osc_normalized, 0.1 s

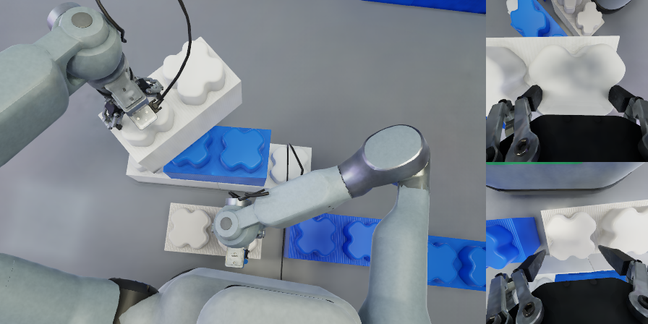R 179 61 238, 0 0 -100, -6 100 0, 101. L 385 308 556, -1 0 -100, -76 65 0, 92. Camera 149 44 1336, 21 3 -98, 16 -99 0

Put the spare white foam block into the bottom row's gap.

[-0.019, 0.002, -0.064, 0.001, 0.000, 0.013, -1.00, 0.000, 0.000, 0.000, 0.000, 0.000, 0.000, -0.49]
